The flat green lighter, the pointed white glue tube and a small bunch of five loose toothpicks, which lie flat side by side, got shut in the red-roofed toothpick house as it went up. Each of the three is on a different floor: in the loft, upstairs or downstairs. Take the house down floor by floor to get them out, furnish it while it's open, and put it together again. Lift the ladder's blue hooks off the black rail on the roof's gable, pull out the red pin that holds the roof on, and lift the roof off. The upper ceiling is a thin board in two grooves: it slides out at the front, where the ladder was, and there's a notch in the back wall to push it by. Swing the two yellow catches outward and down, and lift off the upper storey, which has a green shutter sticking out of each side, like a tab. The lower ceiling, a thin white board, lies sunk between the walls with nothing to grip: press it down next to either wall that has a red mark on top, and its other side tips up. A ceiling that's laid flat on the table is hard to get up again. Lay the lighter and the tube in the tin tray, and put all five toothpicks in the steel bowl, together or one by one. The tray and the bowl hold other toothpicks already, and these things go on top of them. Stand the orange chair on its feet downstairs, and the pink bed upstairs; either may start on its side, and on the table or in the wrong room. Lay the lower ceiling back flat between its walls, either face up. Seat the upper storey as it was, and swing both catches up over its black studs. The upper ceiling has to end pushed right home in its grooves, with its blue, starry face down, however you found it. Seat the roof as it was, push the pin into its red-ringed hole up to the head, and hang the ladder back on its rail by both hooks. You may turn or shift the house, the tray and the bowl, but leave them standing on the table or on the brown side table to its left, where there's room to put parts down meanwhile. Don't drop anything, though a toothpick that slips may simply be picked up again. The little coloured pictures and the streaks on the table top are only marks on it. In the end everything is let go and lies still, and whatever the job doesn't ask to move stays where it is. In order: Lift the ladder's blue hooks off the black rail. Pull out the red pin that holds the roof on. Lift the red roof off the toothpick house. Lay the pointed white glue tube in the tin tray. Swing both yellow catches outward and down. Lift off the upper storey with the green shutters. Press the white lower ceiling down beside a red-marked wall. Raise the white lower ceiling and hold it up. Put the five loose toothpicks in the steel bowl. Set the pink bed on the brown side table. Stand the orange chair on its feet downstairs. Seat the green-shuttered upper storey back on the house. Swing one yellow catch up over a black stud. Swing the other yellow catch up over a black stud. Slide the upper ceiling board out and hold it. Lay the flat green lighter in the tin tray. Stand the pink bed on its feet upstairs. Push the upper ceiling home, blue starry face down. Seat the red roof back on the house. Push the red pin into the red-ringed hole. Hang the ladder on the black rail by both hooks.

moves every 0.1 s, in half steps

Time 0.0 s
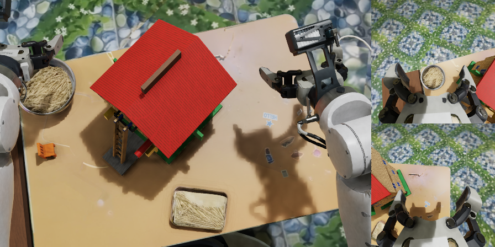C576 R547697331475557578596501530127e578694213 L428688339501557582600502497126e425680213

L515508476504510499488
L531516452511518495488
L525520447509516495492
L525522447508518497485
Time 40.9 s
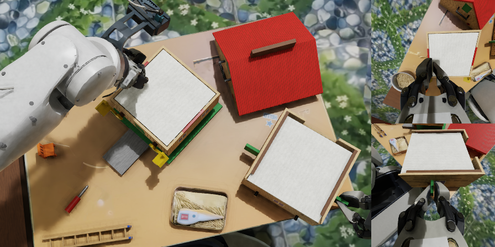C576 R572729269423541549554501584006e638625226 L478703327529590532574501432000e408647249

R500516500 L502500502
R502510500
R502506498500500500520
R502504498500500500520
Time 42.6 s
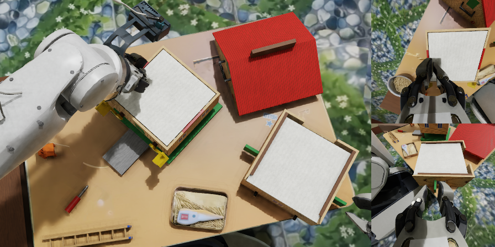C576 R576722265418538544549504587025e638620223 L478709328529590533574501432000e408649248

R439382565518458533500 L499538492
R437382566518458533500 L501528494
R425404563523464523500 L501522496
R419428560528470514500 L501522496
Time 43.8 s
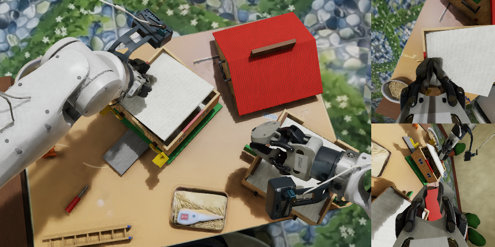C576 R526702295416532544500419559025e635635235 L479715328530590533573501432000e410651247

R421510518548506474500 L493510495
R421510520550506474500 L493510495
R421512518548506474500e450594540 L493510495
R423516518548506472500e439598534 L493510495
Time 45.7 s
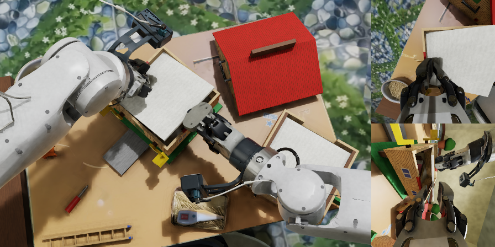C576 R501708307427528562479404520025e617661251 L479715328530590533573501432000e410651247

R482504516 L493510495
R489502509 L493510495
R491500505 L493510495
R494498503500498500476 L493510495
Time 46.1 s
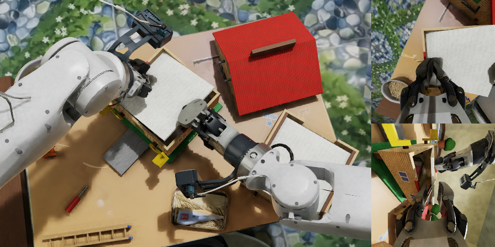C576 R499708309427528562479404519019e616663252 L479715328530590533573501432000e410651247

R496498501500498500476 L493510495
R498496502502500500488 L493510495
L493510495
L493510495
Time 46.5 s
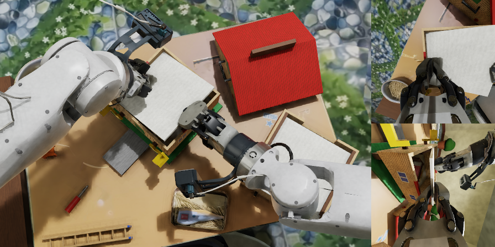C576 R498708309427528562479404519005e615663252 L479715328530589533573501432000e410651247

L493510495
L493510495
L493510495
L493510495
L493510495
L493510495
L493510495
L493510495
L493510495
R500494500 L493480495
R502486498 L493450493
R507470493 L501438478504498497514
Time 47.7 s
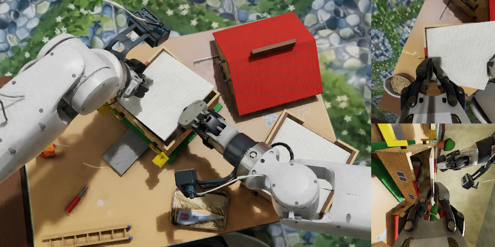C576 R499706309427528562479404519005e616661252 L478710326529590532574501433001e407650246

R511458489 L503442460509498491509
R534456490 L502462438510500489515
R556460491 L503468434511500489509
R545476494 L502480452507502493507
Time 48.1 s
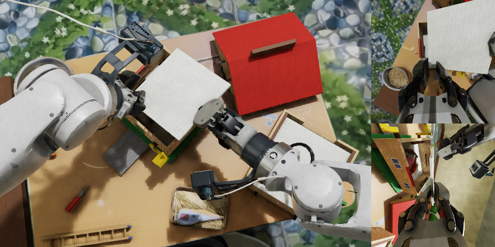C576 R506699307427528563479404519005e623655248 L478703316534586539575501433016e398649238

R545480494 L502484452507502493514
R560480492 L502482442509500491513
R561484496 L502484440507500491508
R559486494 L502490466505500495500e486506468
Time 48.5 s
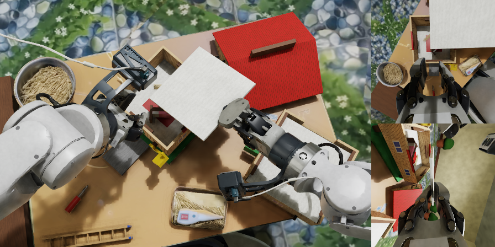C576 R516696306427528563479404518005e629647243 L478700307538582543575500433029e393648230

R566486493 L501496490e498508488
R565488494 L503498496
R567488495 L504498499
R570486493 L504498499
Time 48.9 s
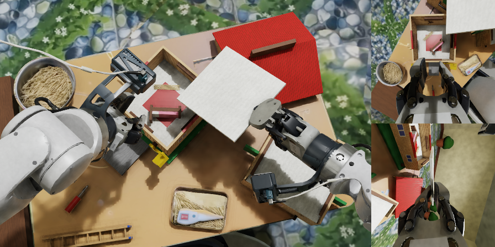C576 R531693305427528562479404518005e636635235 L478700306538581544575501434029e392649228

R569488495 L504498499
R541492495
R533494496
R533492494
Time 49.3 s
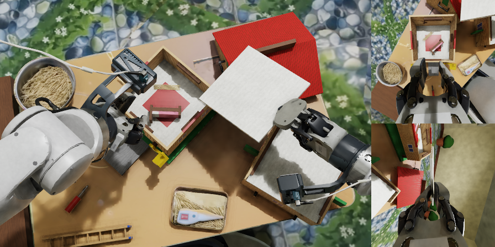C576 R540691305427528562479404518005e638627229 L478700305538581544575500434029e393649228

R537494497
R531498498
R527498497
R521500497
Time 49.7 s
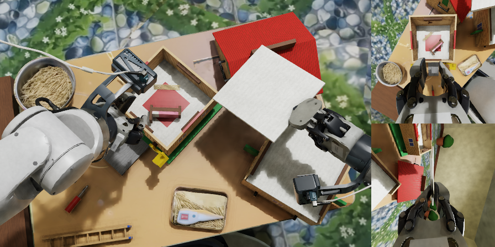C576 R545690304427528562479404518005e638622226 L478700305539581544575500434029e393649228

R517500496
R516500498
R516500498
R516500498
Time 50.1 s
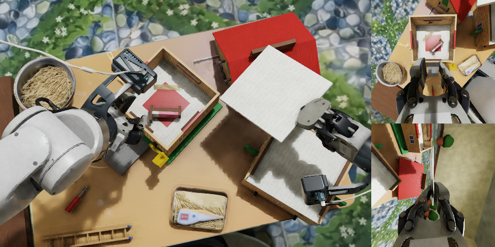C576 R548690304427528562479404518005e638620224 L478700305539581544575500434029e393649228

R512500498
R506502497
R502502498
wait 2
L500502502505526505500
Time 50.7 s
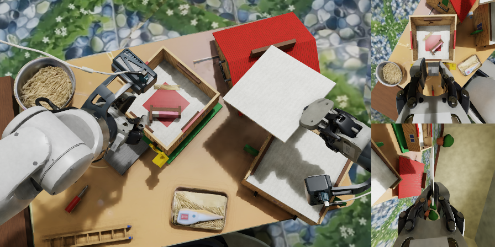C576 R549689304427528562479404518005e638619223 L479699305540581543572501430029e392649229

L501504506513550510500
L492508513517556512500
L494508513517558512500
L492508513517558512500
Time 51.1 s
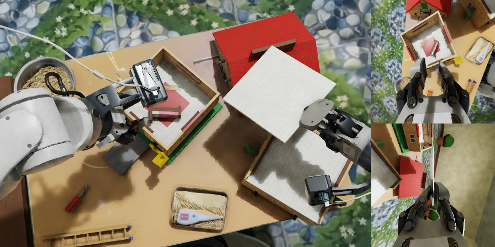C576 R550690304427528562479404519005e638619223 L480700306551580533536515408029e392645231

L494508513517560512500
L496510514519562513500
L498510514519564513500
L498510514515558512500
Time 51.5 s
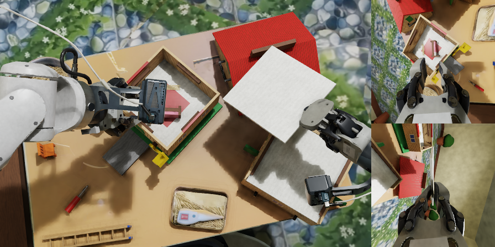C576 R550690304427528562479404519005e638619223 L480702307556581518488530405029e394643236

L500508514513550510500
L500508512513544508500
L501508510511540508500e512450546
L498510512511542511500e516442550
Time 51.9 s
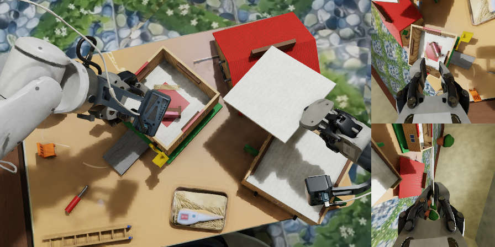C576 R550690304427528562479404519005e638619223 L482703309556582507456537418029e397638244

L496510514511544511500
L498510514513548512500
L498510514515550512500
L500510516517558512496e549432557
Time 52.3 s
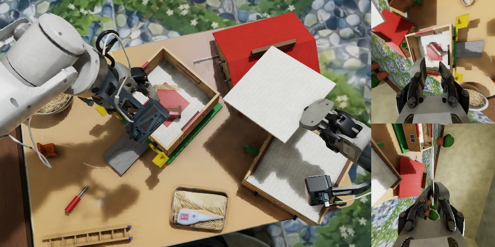C576 R550690304427528562479404519005e638619223 L483705311552585496428541444029e404628254

L500514518518566515500e561436558
L493516523520568519500
L499514522520568517500
L501514524522570517500
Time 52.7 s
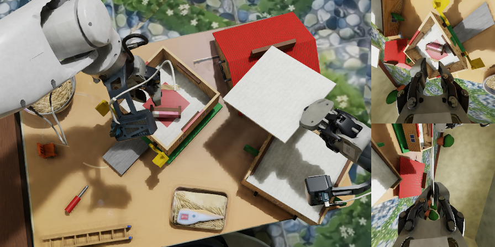C576 R550690304427528562479404519005e638619223 L484708314538592486407537494026e417620264

L503516525522570515500
L505516527520570515500
L505516527520570515500
L507514527522570515500
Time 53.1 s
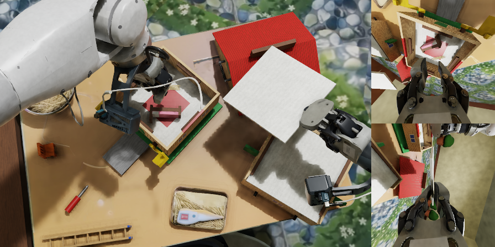C576 R550690304427528562479404519005e638619223 L485711318523596484414527542026e429618269

L507514525520570515500
L507514525520572515500
L507514527522570515500
L507514525522570515500
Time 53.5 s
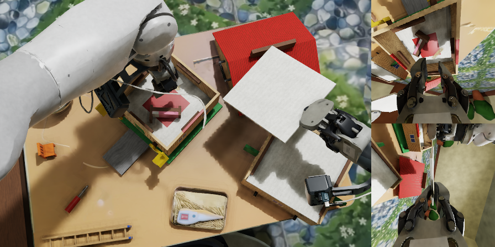C576 R550690304427528562479404519005e638619223 L488715323505600494452508587026e441617271

L509512525520570515500e556472503
L502506516511540510500e540474503
L487498510505510507500
L489498509
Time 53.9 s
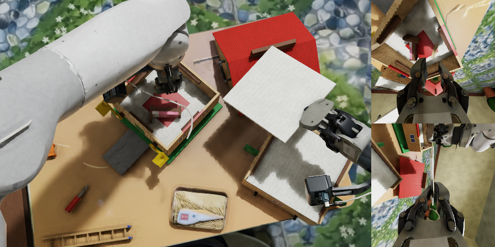C576 R550690304427528562479404519005e638619223 L489717325500600500475500597026e448614271

L493498505
L493498505
L493498505
L495498505
L497498504
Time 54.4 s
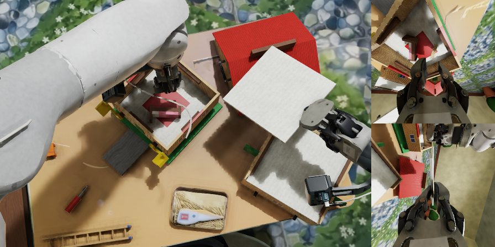C576 R550690304427528562479404519005e638619223 L488717326499600500474500597026e447614271

hold
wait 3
L500506500
L500512502500502502500
L500516500
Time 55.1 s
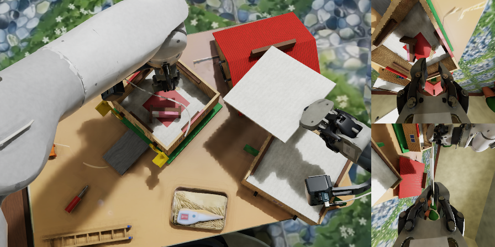C576 R550690304427528562479404519005e638619223 L488717327499600501474499597026e448614271

L504516497500506500500e526492499
L503516496e530488500
L494512501499506504500
L496514501
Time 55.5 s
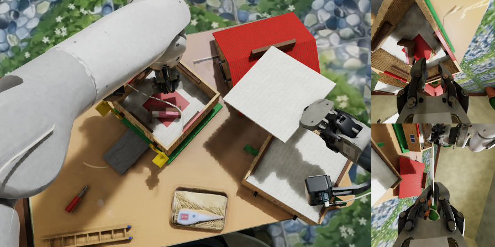C576 R550690304427528562479404519005e638619223 L488720327499600500477499597026e452614271

L502516498
L504516497500504500500e523498497
L504516497e527496497
L496514499
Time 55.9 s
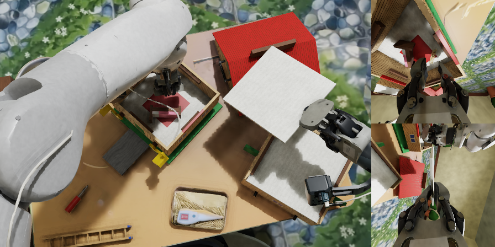C576 R550690304427528562479404519005e638619223 L488723327499600501479499598026e455615271

L498514500
L504516497
L505518495
L505516495
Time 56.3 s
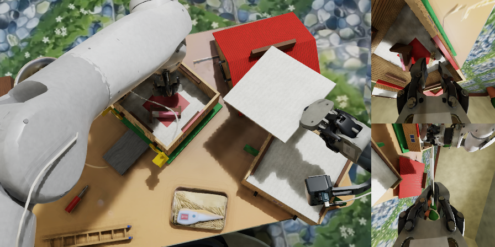C576 R550690304427528562479404519005e638619223 L488725327498600501479499598026e456617270

L505514495e516506498
L504510497e516502498
L498508500
L500508500
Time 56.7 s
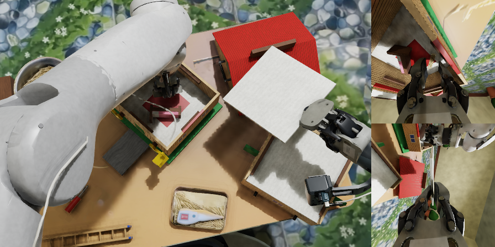C576 R550690304427528562479404519005e638619223 L488727327498600501478499598026e458617270

L505510495
L505510495
L500500500
L500500500
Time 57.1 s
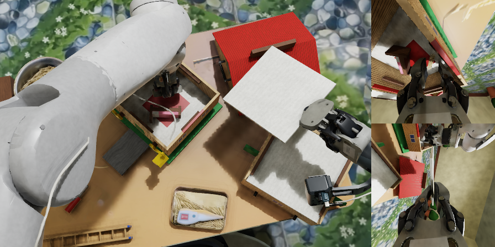C576 R550690304427528562479404519005e638619223 L488727327499600501479499598026e458618270

hold
hold
L503504496
L503502496
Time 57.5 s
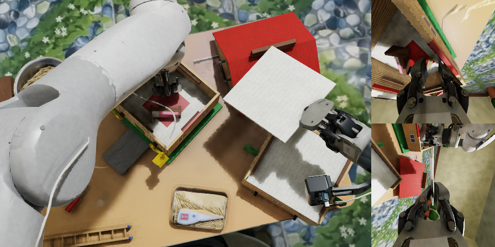C576 R550690304427528562479404519005e638619223 L487727328499600501479499598026e458618270

L507504491500500500492
L510504485498500500492
L510504487498500500490
L509502493500500498494
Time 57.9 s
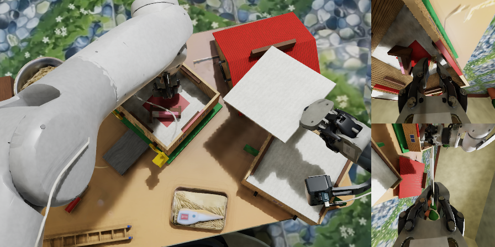C576 R550690304427528562479404519005e638619223 L488728327498600501479499598016e458618270

L507502495
L504502497
L503502496
L503502496
L503502496
L503502496
L503502496
L503502496
L503502496
